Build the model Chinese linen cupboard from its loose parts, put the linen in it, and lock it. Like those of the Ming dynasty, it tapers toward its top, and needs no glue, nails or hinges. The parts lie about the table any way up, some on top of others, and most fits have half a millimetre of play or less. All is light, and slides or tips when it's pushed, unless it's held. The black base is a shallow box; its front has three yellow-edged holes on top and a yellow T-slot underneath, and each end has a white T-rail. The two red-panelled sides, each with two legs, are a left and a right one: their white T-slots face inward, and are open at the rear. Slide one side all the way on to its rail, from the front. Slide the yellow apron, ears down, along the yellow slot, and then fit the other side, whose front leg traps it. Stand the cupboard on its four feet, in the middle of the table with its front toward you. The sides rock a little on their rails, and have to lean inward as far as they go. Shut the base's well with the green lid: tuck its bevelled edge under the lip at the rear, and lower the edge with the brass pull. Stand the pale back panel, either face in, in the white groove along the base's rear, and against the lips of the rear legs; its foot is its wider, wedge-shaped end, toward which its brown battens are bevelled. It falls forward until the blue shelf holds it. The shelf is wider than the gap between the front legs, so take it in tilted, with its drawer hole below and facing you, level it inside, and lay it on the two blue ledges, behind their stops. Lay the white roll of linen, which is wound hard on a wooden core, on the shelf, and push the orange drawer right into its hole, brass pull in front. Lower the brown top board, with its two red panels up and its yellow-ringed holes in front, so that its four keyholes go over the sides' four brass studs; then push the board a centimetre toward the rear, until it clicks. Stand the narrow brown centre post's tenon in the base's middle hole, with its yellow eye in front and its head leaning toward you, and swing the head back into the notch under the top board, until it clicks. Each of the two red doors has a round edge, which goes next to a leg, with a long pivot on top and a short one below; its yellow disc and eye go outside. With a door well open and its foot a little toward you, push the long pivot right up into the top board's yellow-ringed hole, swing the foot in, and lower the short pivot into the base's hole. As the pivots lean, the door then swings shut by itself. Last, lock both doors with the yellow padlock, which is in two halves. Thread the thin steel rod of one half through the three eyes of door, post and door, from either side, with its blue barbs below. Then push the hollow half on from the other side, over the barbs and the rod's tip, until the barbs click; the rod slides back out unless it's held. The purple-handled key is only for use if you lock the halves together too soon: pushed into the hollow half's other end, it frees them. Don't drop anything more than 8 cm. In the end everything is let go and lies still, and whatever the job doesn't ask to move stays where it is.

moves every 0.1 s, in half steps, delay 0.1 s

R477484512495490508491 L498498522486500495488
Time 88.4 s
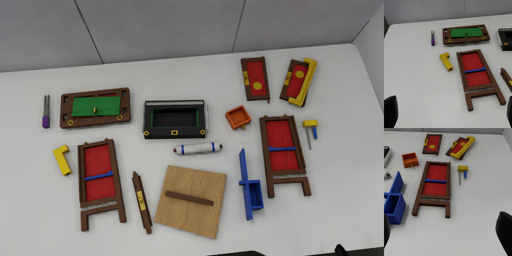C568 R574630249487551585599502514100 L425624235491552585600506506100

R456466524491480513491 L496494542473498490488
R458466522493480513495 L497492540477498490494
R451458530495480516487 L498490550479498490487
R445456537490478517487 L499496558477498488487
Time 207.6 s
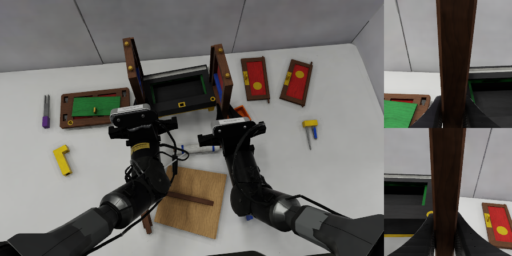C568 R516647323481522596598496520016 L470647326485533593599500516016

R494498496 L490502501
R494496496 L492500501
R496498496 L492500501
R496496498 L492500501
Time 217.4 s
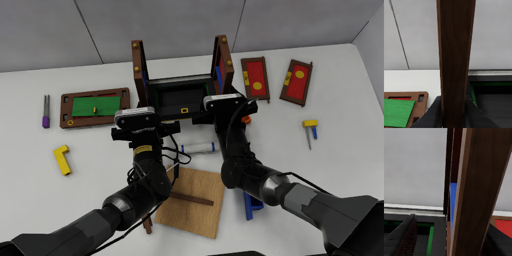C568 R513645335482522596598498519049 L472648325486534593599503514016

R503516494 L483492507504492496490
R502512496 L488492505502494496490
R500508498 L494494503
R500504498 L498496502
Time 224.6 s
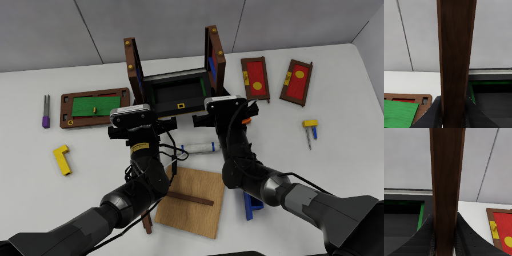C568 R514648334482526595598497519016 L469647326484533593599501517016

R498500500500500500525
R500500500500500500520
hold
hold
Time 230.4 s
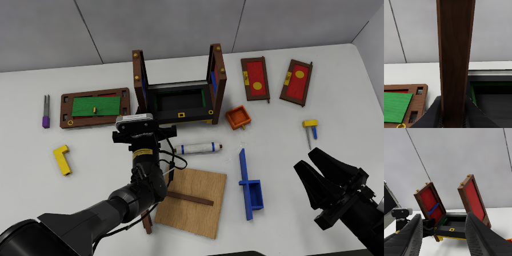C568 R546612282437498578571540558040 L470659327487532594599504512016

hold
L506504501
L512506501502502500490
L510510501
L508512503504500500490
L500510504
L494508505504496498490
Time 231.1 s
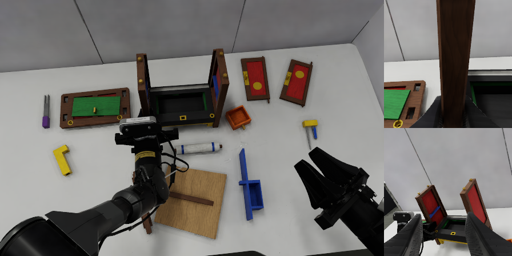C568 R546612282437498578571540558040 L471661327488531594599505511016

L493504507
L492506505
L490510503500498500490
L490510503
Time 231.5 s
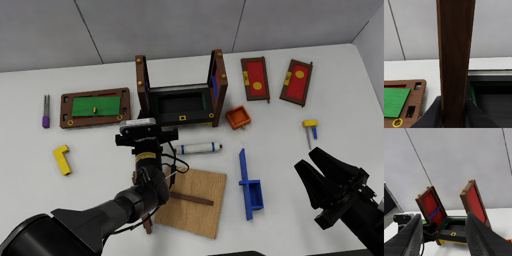C568 R546612282437498578571540558040 L470662327487530594599505512016

L490512503
L488514503
L488512501
L490512501
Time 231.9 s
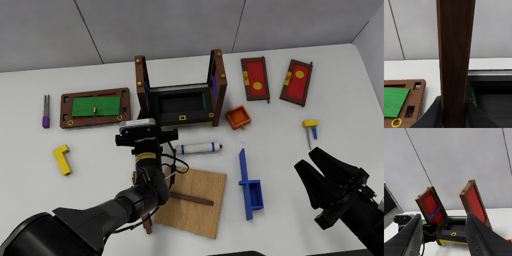C568 R546612282437498578571540558040 L470663327487530595599504512016

L490510501
L490510501
L490510501
L490510501
L492510501
L494508499
L496508500
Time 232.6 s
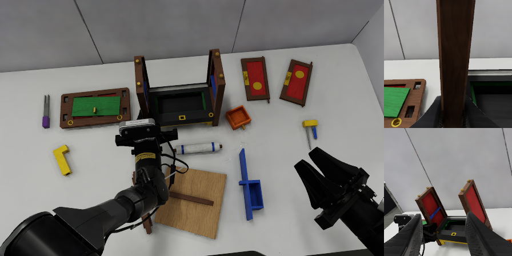C568 R546612282437498578571540558040 L470663327487530595599503512016

L496506498
L498506498
L498504498
L498504498
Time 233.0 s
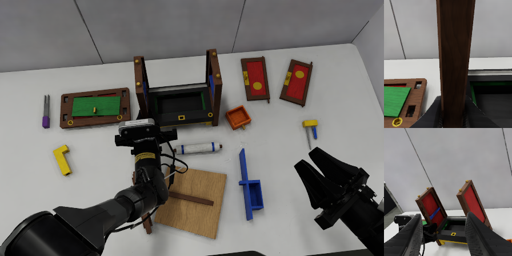C568 R546612282437498578571540558040 L470664327487530595599504513016

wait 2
L498504500
L498506500
L500508500
L500508500
L500506500
L500506500
L500506498
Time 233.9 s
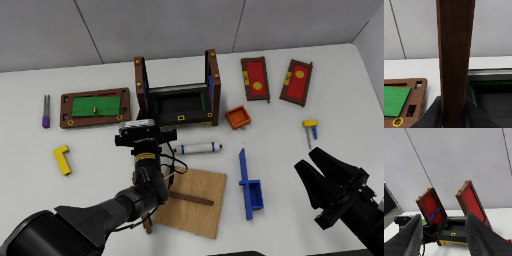C568 R546612282437498578571540558040 L469664327487529595599505512016

L500506500
L500506500
L500506500
L500506500
L500504500
L500506500
L500504500
L500504498
L500504498
L500504498
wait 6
L500504500498500500525
L500502500498500500525
L500502500498500500519
hold
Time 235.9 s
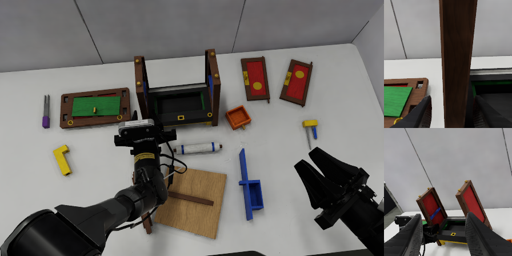C568 R546612282437498578571540558040 L469664327486529595599505513038

hold
L504500498
hold
L508496481
L513494463496502502500
L515484445496502500500
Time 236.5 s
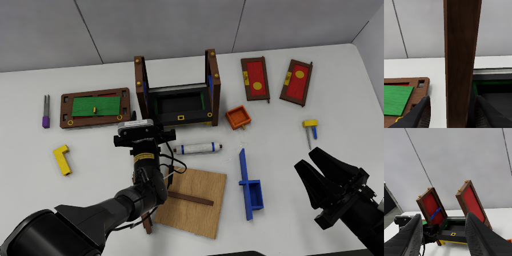C568 R546612282437498578571540558040 L468664327486530594599505513039

L513474437500500498500
L479472446496504496494
L445472457490506495494
L452480476490506495500
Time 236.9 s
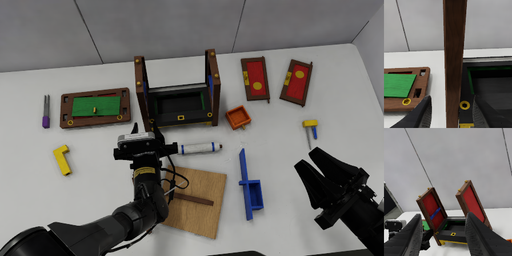C568 R546612282437498578571540558040 L469662317487533594599504512036

L448490502488510495493
L444496519487514493493
L435498529485516493500
L433508536482512494494
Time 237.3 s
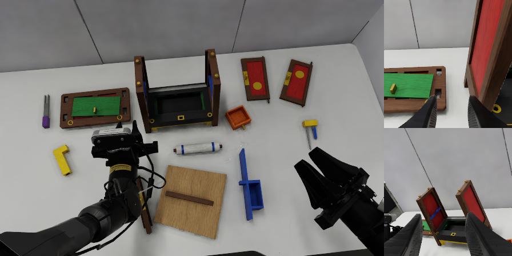C568 R546612282437498578571540558040 L458659318492539592600501508028

L438516539482512496495
L444520541482510496500
L448524540482508496500
L451532534482506498500
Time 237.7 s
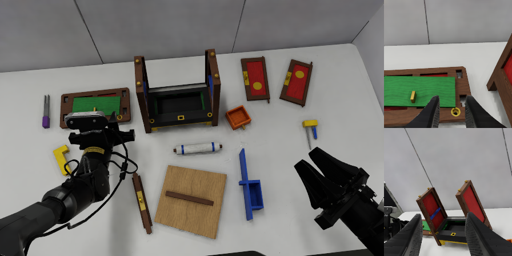C568 R546612282437498578571540558040 L447661324496547588600499505023

L456540524484504501500
L464538519486502501500
L481526510490502499500
L484518505490502499500
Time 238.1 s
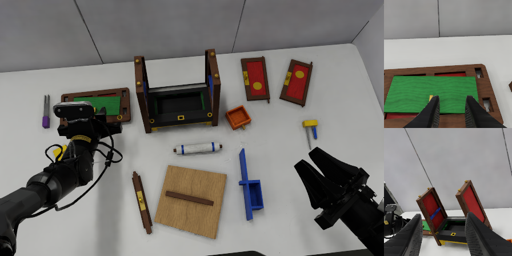C568 R546612282437498578571540558040 L439666330497554584600499504023

L482516500492502501500
L480516500492502501500
L480516500492500501500
L482514500492500499500
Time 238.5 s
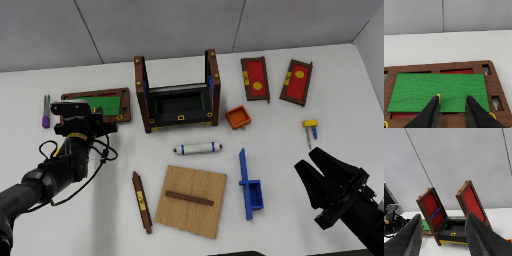C568 R546612282437498578571540558040 L436668330498557582600499504023

L484514499494500501500
L484514499494502501500
L486514499494502501500
L492510499
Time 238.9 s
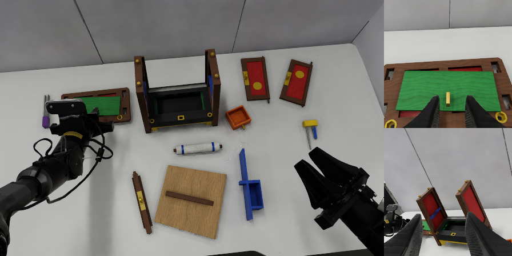C568 R546612282437498578571540558040 L433669331497559580600499504023

L496508498
L500506498
L500506498
L500506498
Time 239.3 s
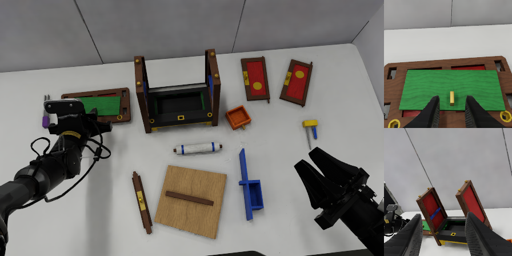C568 R546612282437498578571540558040 L432670331497560580600500504023

L500506498
L500504498
L500504500
hold
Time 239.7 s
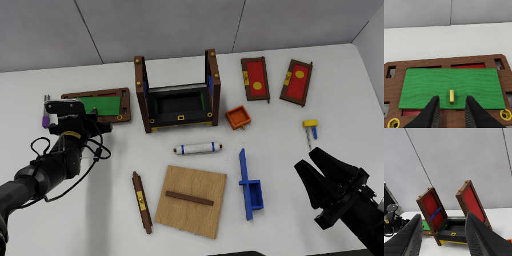C568 R546612282437498578571540558040 L432670330497561579600500503023

hold
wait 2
L499512510
L498520520
L498520520502500500500
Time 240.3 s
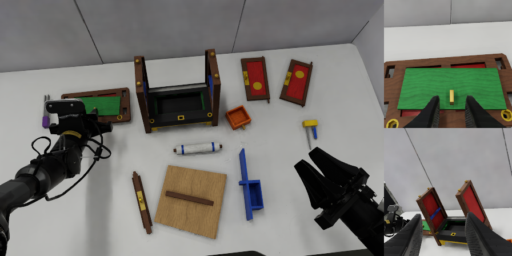C568 R546612282437498578571540558040 L432671331498561579600500503023

L498518520
L498514518
L498510518
L499502514
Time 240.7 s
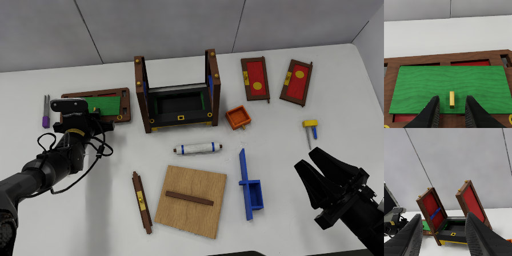C568 R546612282437498578571540558040 L432676334498562578600499503023

L499502512
L499504512
L499506514
L499504512504500500500
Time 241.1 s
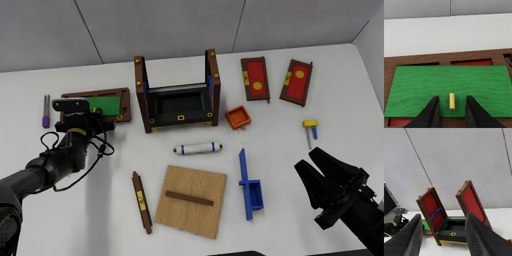C568 R546612282437498578571540558040 L432678335498562578600499503023

L499500510
L499496508
L497494506
L497492506
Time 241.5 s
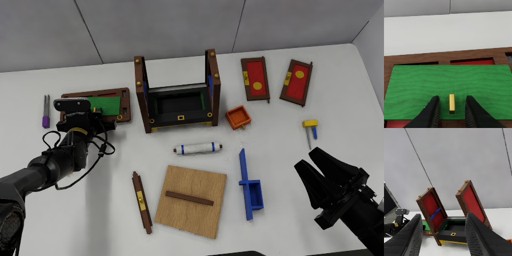C568 R546612282437498578571540558040 L432679335498562578600499503023

L499492506
L499492506
L500492504
L500494502
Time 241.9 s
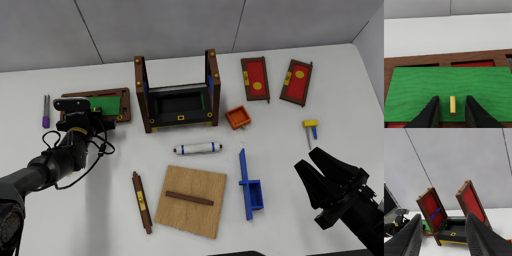C568 R546612282437498578571540558040 L432679336498562579600499503023

hold
hold
hold
hold
L500500500500500500477
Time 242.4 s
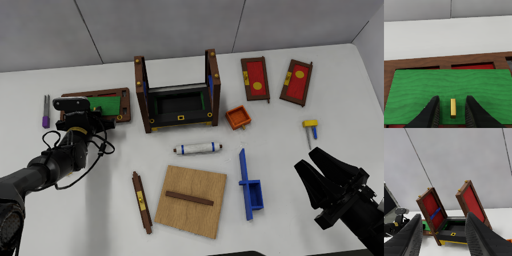C568 R546612282437498578571540558040 L432678336498561579600500503023

L500500500500500500477
L500500500500500500491
hold
hold
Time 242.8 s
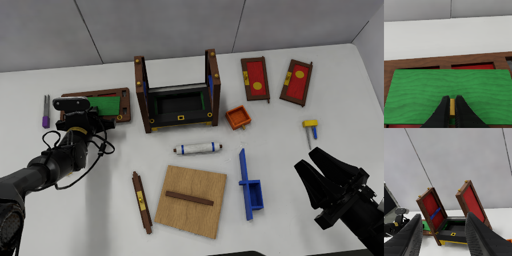C568 R546612282437498578571540558040 L432678336498561579600500503005

hold
L500476498
L500452498
L510446479493498489496
L520452458486496481496
L530478432478494472496
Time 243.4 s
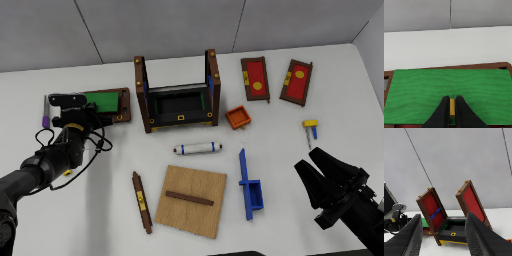C568 R546612282437498578571540558040 L432672335499561579600498504005

L535496417474494470496
L537504423476496474496
L543504423478498480496
L549502422477502484496
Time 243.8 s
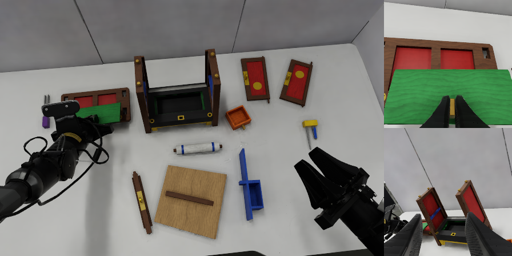C568 R546612282437498578571540558040 L436669326504568573598485509005

L553502416477504486496
L540502437483504490496
L541500439482506494496
L548498436482508498496
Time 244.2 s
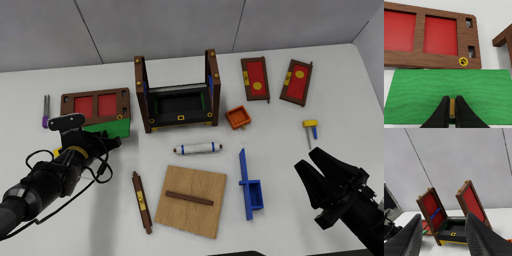C568 R546612282437498578571540558040 L443669314511575565597477510005

L557498425480512498496
L541502439484510501496
L547498446486510503496
L557494447487512507496
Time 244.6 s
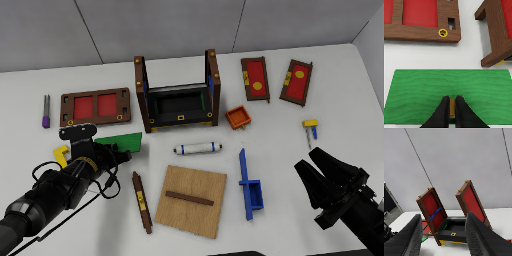C568 R546612282437498578571540558040 L450668306515579559597477506005

L569490442487516511496
L548494456491512511496
L551488472497510514496
L559482485499508516496
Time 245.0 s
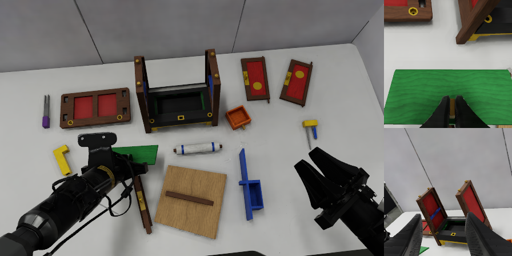C568 R546612282437498578571540558040 L460667298517583554598480500005

L575474492502508518496
L552480496503506514496
L549484508505500514496
L553484517507492513496
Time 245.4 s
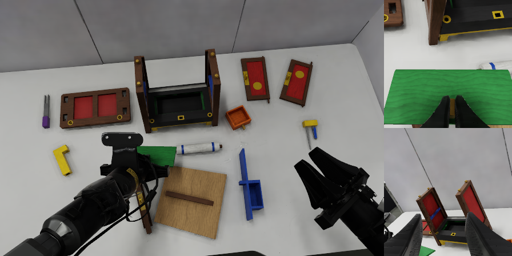C568 R546612282437498578571540558040 L473663297515583554599487494005

L566478526509488513496
L546484520507490511496
L542484526509486509496
L543482534513480507496
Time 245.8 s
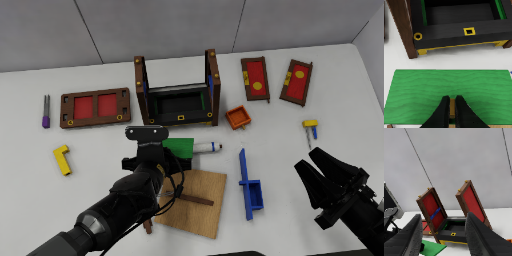C568 R546612282437498578571540558040 L483659301510580559599490496005

L555478543518474506496
L541484560516476505496
L524494572512478505496
L506502565507484507496
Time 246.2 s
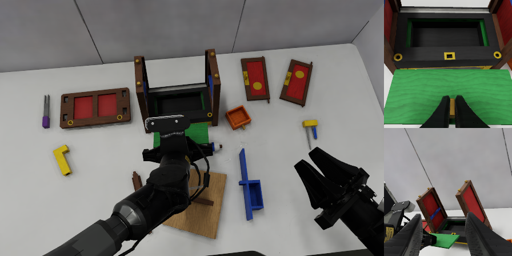C568 R546612282437498578571540558040 L493657309503575566599490506005

L492506566503488506496
L485510563501492506496
L483510553499496506496
L484510543
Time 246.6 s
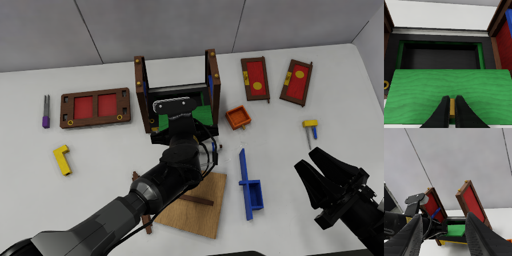C568 R546612282437498578571540558040 L495657319500573568599491510005

L487510537
L493510532
L492508525
L490510519
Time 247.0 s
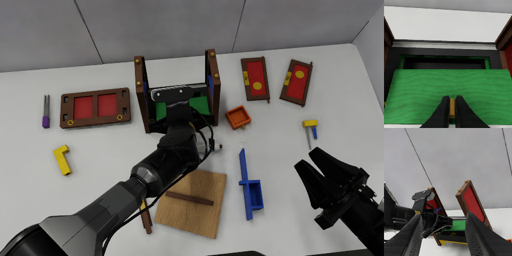C568 R546612282437498578571540558040 L493659326498573568599492511005

L491510515
L493512515
L493512515
L493512515
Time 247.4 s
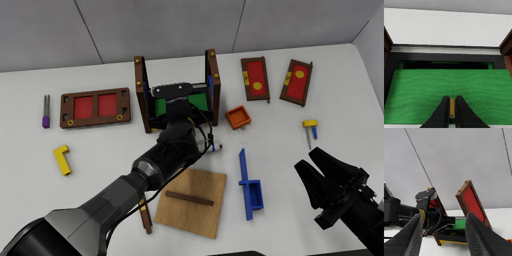C568 R546612282437498578571540558040 L492660329498574568599493511005

L493508511
L495504508
L498502504
hold
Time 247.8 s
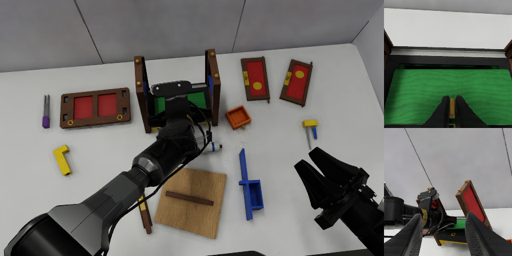C568 R546612282437498578571540558040 L491662331497574568599493512005

hold
hold
L500506502500498500496
L500512502
L502516502500498498496
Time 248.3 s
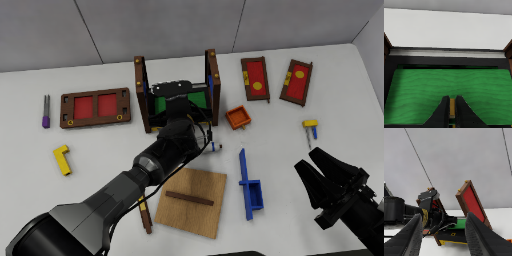C568 R546612282437498578571540558040 L492662331497574568599493512005

L502516504
L500516502498500500496
L494516499
L490502501
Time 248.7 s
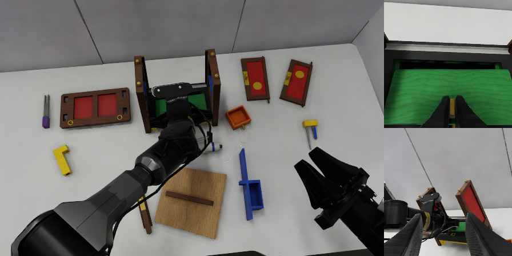C568 R546612282437498578571540558040 L492665331497574567599493513005

L490488501
L488490501
L486490499
L490496497500500504496
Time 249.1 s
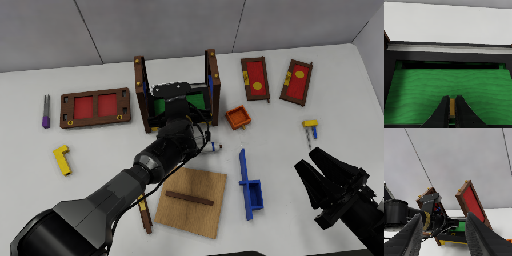C568 R546612282437498578571540558040 L491665331497575566599493512005

L496502496497500508496
L498506496497500510496
L498506500497498512496
L498508498497498514496
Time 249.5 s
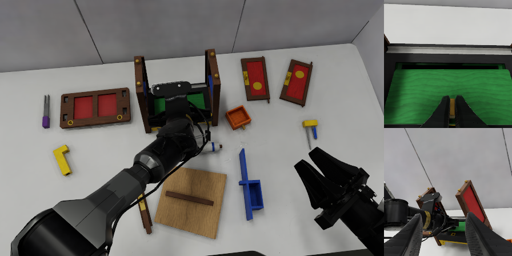C568 R546612282437498578571540558040 L491665332496575566599495511005

L500508502497498510496
L502506504500500504496
L502504502
hold
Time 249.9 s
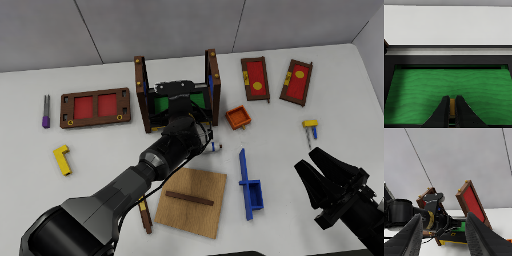C568 R546612282437498578571540558040 L491666333494575566599499511005

hold
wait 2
L498502502504498504496
L496504504505496506496
L491504509505496506496
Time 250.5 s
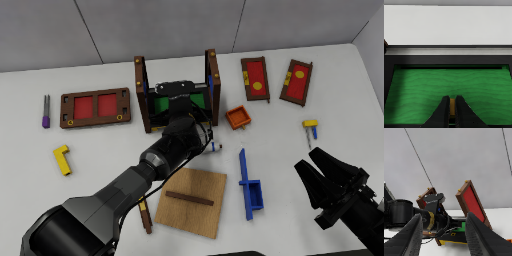C568 R546612282437498578571540558040 L491667333493575566599499512005

L487502511503498506496
L489502513
L489502513
L489502509
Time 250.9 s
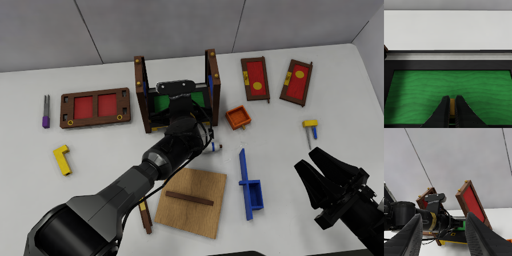C568 R546612282437498578571540558040 L491667334492573568599500512005

L490502505
L498496500506500501496
L504492496510502501496
L502494498510500501496
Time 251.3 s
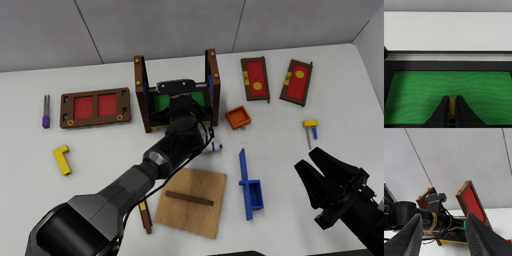C568 R546612282437498578571540558040 L491667335491572569599500513005

L500494496512502501496
L500496496514502501496
L500496496516502501496
L500498496516500501496
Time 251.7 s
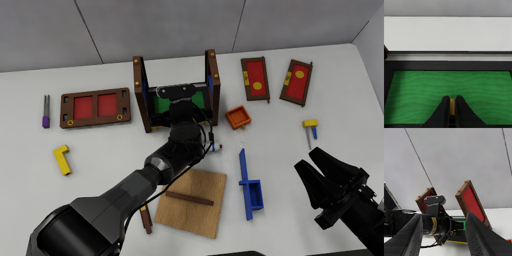C568 R546612282437498578571540558040 L491667335490568573599501513005

L500504498514502501496
L500510498512502501496
L502514498510502501496
L502512498506502501496
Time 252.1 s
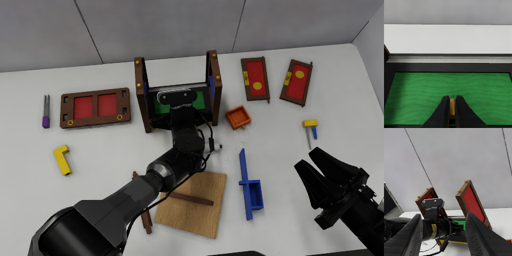C568 R546612282437498578571540558040 L491667334490562578599500513005

L502512498
L504512496
L504512494
L504512496
